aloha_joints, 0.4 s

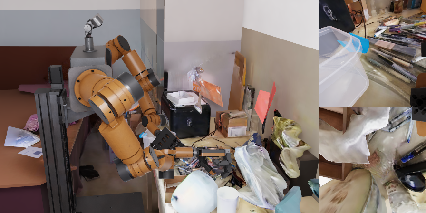R joints 121 -94 31 40 -69 -69 -82, 547 -286 70, 7 -23 -97, -80 57 -19, 35, tips -96 -77 145, -94 -112 148, -70 -129 147, -37 -90 43, -19 -109 34. L joints -126 -95 -16 37 -54 25 -120, 375 -15 20, 52 28 -80, 73 -64 24, 15, tips -91 84 138, -81 94 141, -56 108 137, -37 90 42, -18 109 36. Camera 32 -1706 984, 13 93 -34, 99 -14 0
[-2.205, -1.655, -0.280, 0.641, -0.943, 0.439, -2.092, 0.10, -0.091, 0.084, 0.138, -0.081, 0.094, 0.141, -0.056, 0.108, 0.137, -0.037, 0.090, 0.042, -0.018, 0.109, 0.036, 2.110, -1.633, 0.537, 0.700, -1.209, -1.210, -1.434, 0.24, -0.096, -0.077, 0.145, -0.094, -0.112, 0.148, -0.070, -0.129, 0.147, -0.037, -0.090, 0.043, -0.019, -0.109, 0.034]

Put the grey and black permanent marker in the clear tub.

[-2.214, -1.774, -0.283, 0.526, -0.893, 0.450, -2.110, 0.09, -0.093, 0.084, 0.138, -0.081, 0.094, 0.141, -0.057, 0.108, 0.137, -0.037, 0.091, 0.042, -0.018, 0.109, 0.036, 2.110, -1.633, 0.537, 0.700, -1.209, -1.210, -1.435, 0.23, -0.096, -0.078, 0.145, -0.094, -0.112, 0.148, -0.070, -0.129, 0.146, -0.037, -0.090, 0.043, -0.019, -0.109, 0.034]
